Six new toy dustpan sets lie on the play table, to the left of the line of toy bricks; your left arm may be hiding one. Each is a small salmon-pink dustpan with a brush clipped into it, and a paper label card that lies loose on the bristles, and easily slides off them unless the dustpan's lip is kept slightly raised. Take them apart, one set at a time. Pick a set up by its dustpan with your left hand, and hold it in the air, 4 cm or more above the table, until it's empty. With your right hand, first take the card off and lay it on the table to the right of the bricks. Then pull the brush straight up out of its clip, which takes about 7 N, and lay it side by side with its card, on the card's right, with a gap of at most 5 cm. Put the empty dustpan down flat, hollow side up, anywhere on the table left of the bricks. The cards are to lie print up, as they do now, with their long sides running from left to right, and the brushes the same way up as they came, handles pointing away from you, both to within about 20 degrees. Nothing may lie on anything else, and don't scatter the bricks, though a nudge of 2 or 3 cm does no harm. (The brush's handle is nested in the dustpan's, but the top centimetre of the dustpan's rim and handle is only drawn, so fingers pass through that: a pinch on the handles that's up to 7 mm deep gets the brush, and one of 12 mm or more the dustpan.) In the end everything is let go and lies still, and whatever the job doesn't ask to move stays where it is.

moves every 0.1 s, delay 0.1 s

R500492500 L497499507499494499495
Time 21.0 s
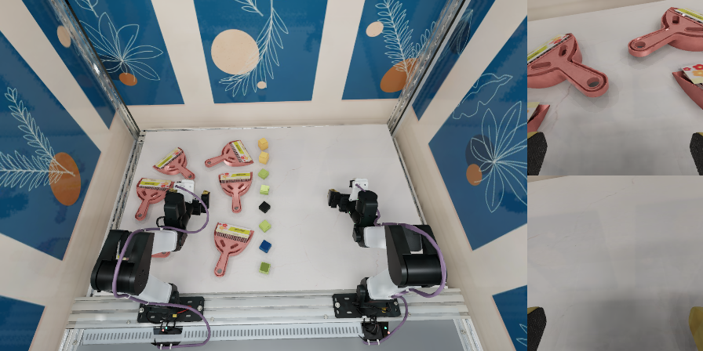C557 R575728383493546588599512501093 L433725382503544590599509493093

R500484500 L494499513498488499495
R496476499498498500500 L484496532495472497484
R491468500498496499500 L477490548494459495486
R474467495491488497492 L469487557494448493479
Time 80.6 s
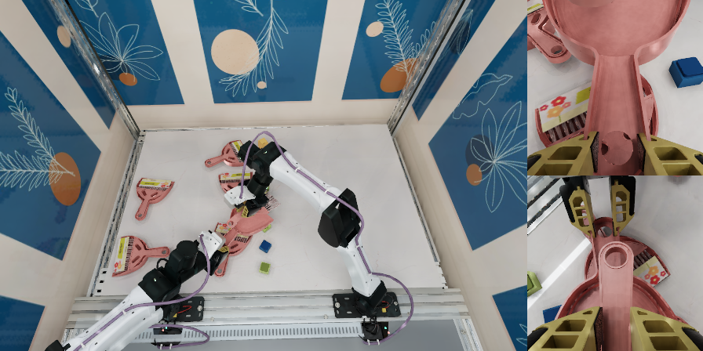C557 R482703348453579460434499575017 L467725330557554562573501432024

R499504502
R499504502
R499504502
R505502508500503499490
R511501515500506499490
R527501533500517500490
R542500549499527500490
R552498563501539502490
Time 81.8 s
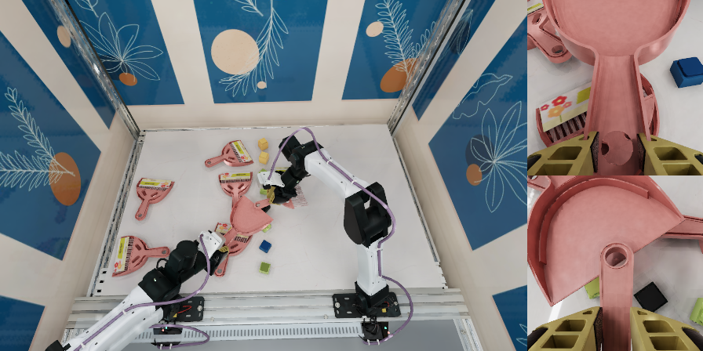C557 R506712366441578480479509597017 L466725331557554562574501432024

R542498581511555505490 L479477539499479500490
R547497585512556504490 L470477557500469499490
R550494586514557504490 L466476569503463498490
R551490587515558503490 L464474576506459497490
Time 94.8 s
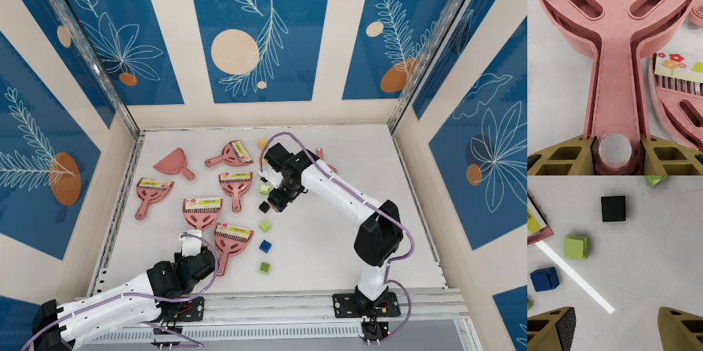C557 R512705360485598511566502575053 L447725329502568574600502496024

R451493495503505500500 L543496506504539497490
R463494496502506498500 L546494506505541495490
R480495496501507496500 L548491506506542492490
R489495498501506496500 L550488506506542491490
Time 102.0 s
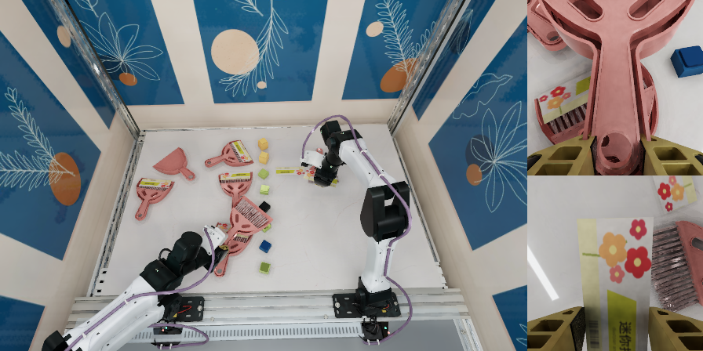C557 R554717391486598512535494593039 L466724330553565555573499432024

R565521549507475501500 L500503499
R564520546507476502500
R562521543506477502500
R551525532503479502500
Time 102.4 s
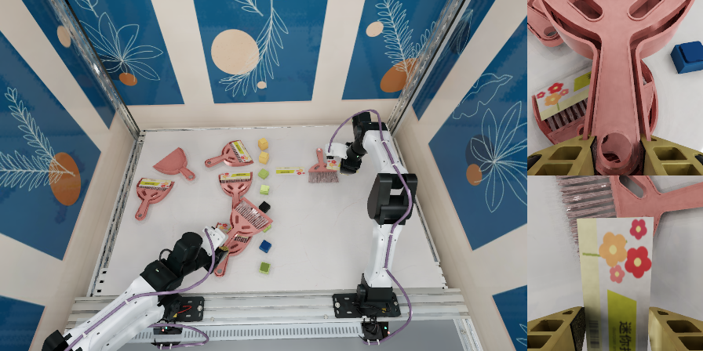C557 R578721409485597518517484597039 L466725330552566554573499431024

R541530521500482502500
R521536506496486503500
R508540497495490504500
R499538492494493504500
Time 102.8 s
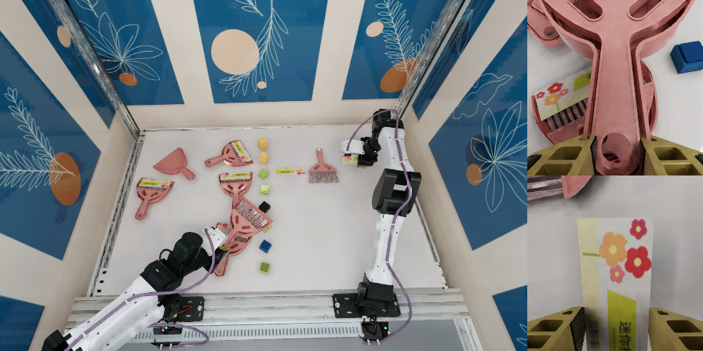C557 R593728418484596522504479598039 L466725330552566554573499431024

R496535494496496504500
R497528498497498504500
R497522500498499503500
R498516501499499503500
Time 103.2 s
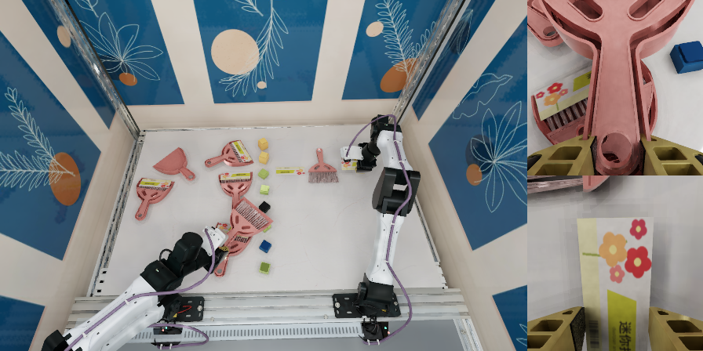C557 R593733416483597517500482598039 L466725330552566554573499431024

R498516499498499503500
R498516498498499503500
R498516497497499504500
R497516497497499503500
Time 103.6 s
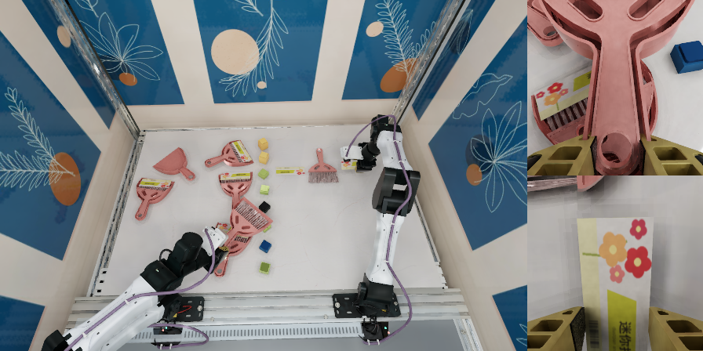C557 R592734417482597518499481598039 L466725330552566554573499431024

R498512498498500502500
R500506499499500501532
R500500500500500501532
R501498501500500500520
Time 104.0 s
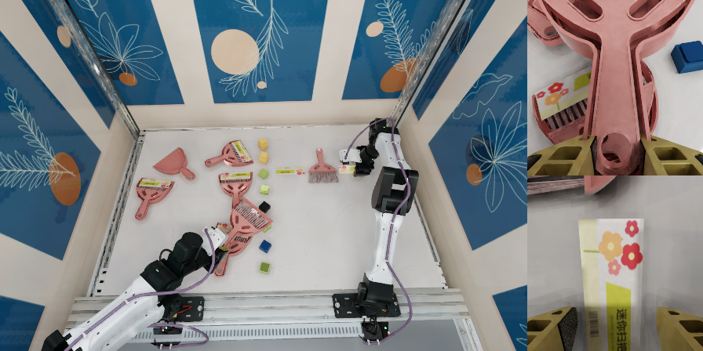C557 R591738416480597516499484599060 L466725330552566554573499431024

R501498501
R502498501
R502497501
R502496502
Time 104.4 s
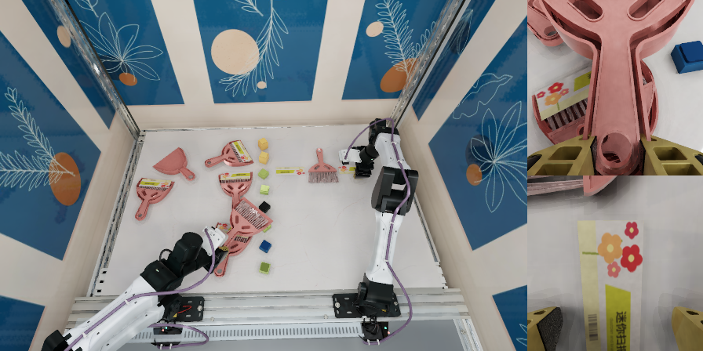C557 R591738416479597516499484599071 L466725330552566554573499431024

R502497501
R501498499
R501501497
R501501497
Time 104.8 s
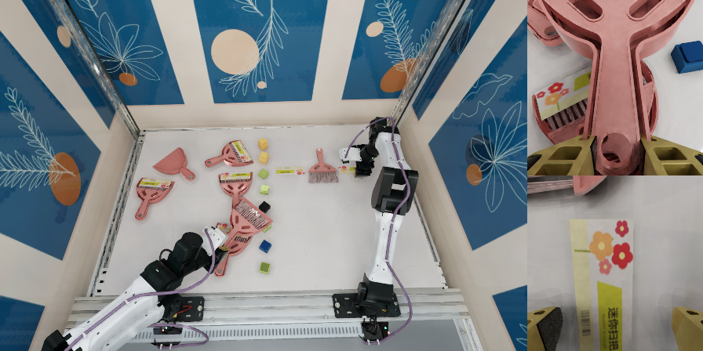C557 R592737417480596517499482598071 L466725330552566554573499431024

R501501497
R501501497
R501501497
R500501497
R500501498
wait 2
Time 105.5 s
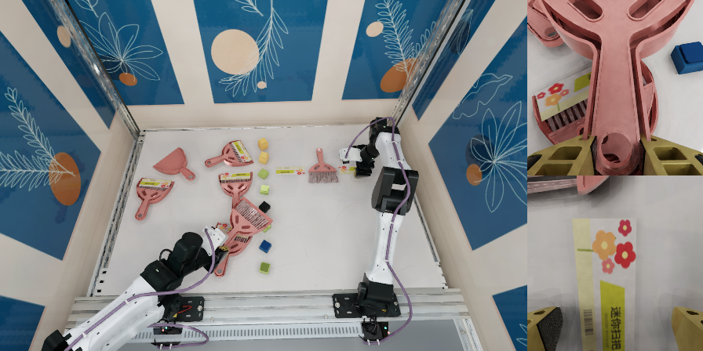C557 R592737417480596516499483599071 L466725330552565555573499431024

hold
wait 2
R500491500
R500483500
R498461499
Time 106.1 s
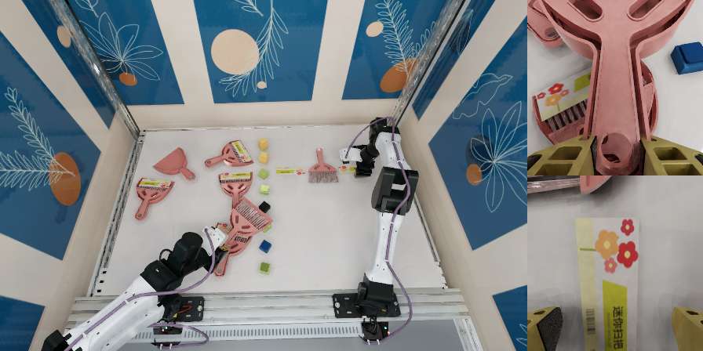C557 R592737417480597516499484599071 L466725330552565555573499431024

R496445497500499501500
R486438488499497502500
R476441477496495504500
R459460461491492507500
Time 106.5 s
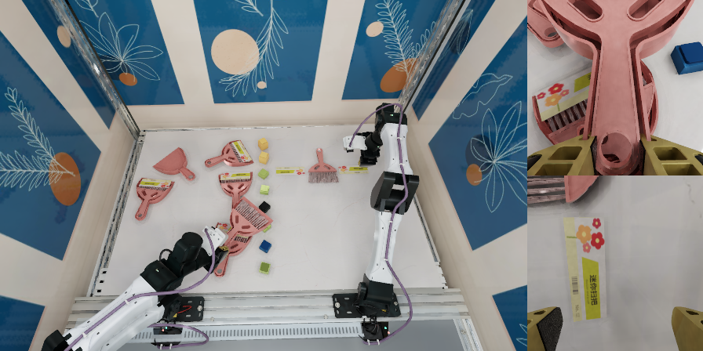C557 R592719419481596522499477597071 L466725330552565555573499431024

R445472455490489509500
R428485446489485512493
R421475450496483513493
R420465456503483514492
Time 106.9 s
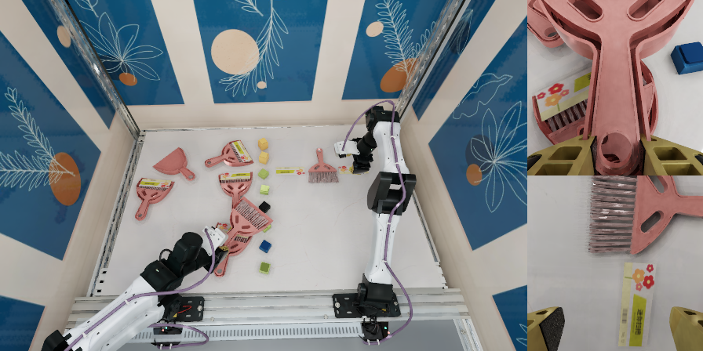C557 R575718401472596498488498599065 L466725330552565555573499431024

R421464464507484514500
R422471465507485515494
R422477464504485515500
R422479462503486515495
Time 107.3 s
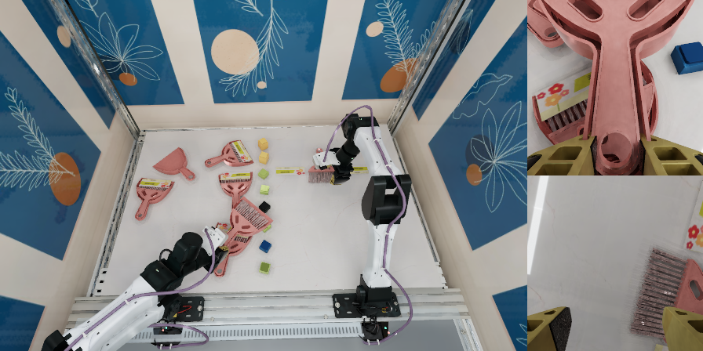C557 R555714389465593491473499596058 L466725330552565555573499431024

R421478462502487516500
R421477459500487516495
R422476458499488516500
R422476456498489515494
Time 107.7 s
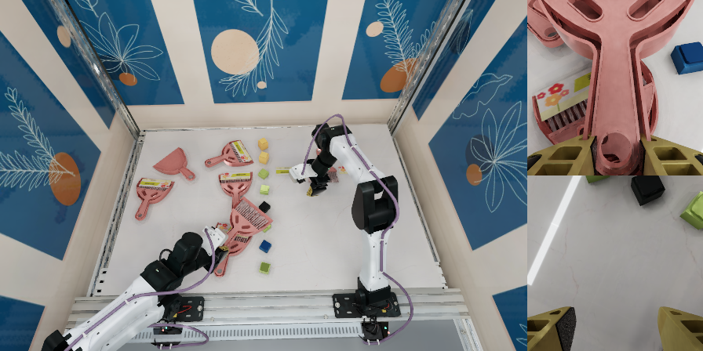C557 R532714376459589479455500589052 L466725330552565555573499431024

R423477454496490515500
R423476453495490515494
R424477453494491515500
R424479454492491514495
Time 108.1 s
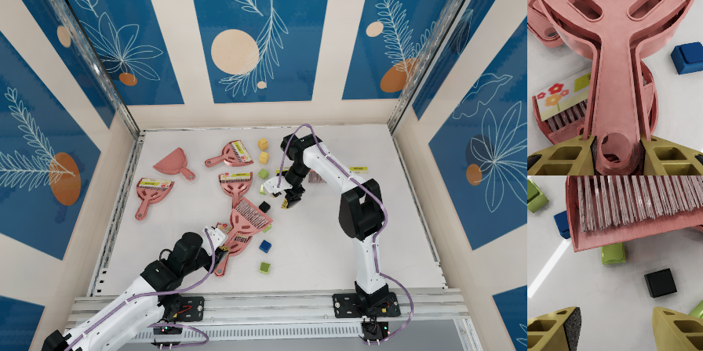C557 R509712361456584467441502581045 L466725330552565555573499431024

R422481456491491514500
R426488459490492512495
R433495458489493509500
R446502463490496507500
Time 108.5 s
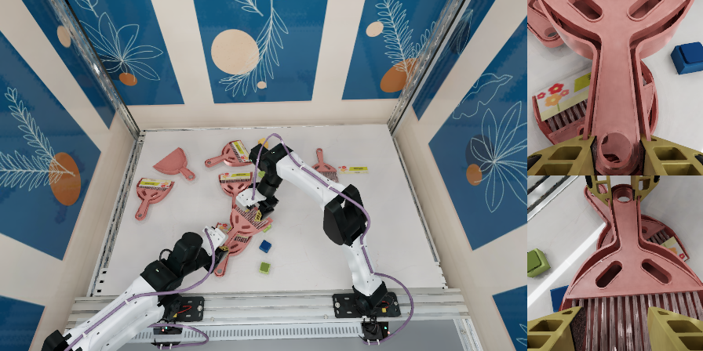C557 R487710348455577456430501572039 L466725330552565555573499431024

R456504469492499507500
R468510478495501507500
R475517484496502506500
R483518491497502505500
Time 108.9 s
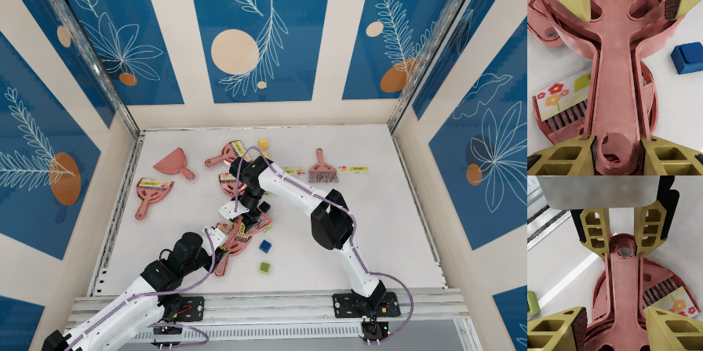C557 R476714339456574449427504568038 L466725330552565555573499431024

R487512497498502506500
R488504499498502506500
R490501497498502506500
R491498497497502505500
